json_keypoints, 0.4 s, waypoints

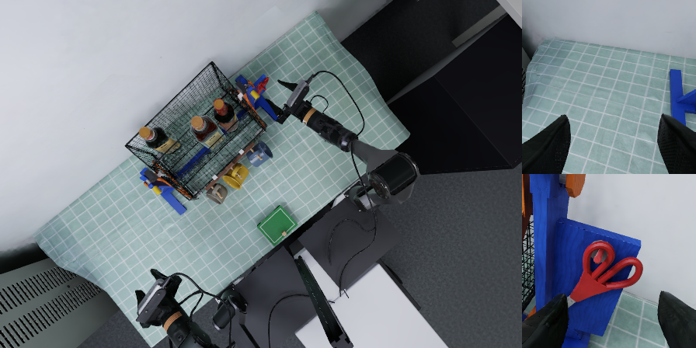R 458 -266 160, 94 19 -29, 26 -93 25, 63. L 238 357 301, 79 26 -56, 27 -96 -5, 59. Camera 252 -44 1085, 3 -2 -100, -63 -78 0
{"right": {"points": [345.7, -288.0, 194.5, 447.5, -226.9, 149.5, 469.1, -304.6, 169.9]}, "left": {"points": [142.9, 326.1, 367.4, 248.4, 319.2, 298.4, 226.9, 394.7, 302.6]}}

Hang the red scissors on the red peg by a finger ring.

{"right": {"points": [256.2, -332.6, 306.2, 366.2, -307.2, 247.7, 361.1, -389.8, 262.7]}, "left": {"points": [142.9, 326.1, 367.3, 248.6, 318.6, 298.3, 226.8, 395.1, 302.6]}}
